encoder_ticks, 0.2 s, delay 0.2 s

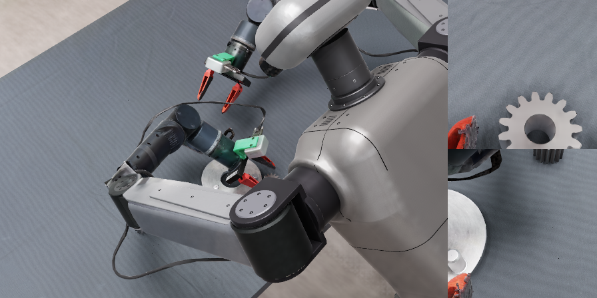R joints 20 140 -90 38 -46 -76, 444 -101 117, -12 82 -56, 99 14 0, 59. L joints -10 174 -103 -26 74 91, 253 -65 38, -73 -40 -56, -48 88 0, 61. Camera -291 652 1247, 43 -46 -78, -73 -68 0
2274,3646,1019,2485,1528,1189,59,1939,4033,872,1757,2888,3088,61

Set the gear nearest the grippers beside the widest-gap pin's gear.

2274,3646,1019,2485,1528,1189,60,1963,4044,854,1775,2880,3098,61
